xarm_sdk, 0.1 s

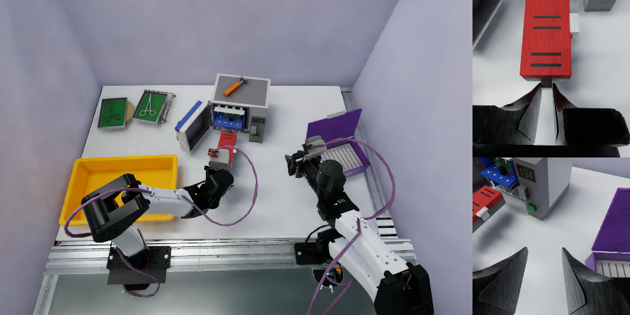R 289 -206 166, 92 34 -17, 35 -94 0, 44. L 283 37 75, 91 -18 -37, -19 -98 0, 14. Camera -168 7 956, 49 -2 -87, -3 -100 1
right.set_servo_cartesian([289.3, -206.1, 165.9, -178.5, -80.1, 18.9])
right.set_gripper_position(448)
left.set_servo_cartesian([283.2, 36.9, 75.0, -179.8, -68.1, -11.1])
left.set_gripper_position(142)

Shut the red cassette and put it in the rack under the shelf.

right.set_servo_cartesian([290.2, -208.4, 164.7, -177.0, -79.6, 16.9])
right.set_gripper_position(447)
left.set_servo_cartesian([283.0, 39.3, 74.2, -179.4, -68.5, -11.1])
left.set_gripper_position(0)
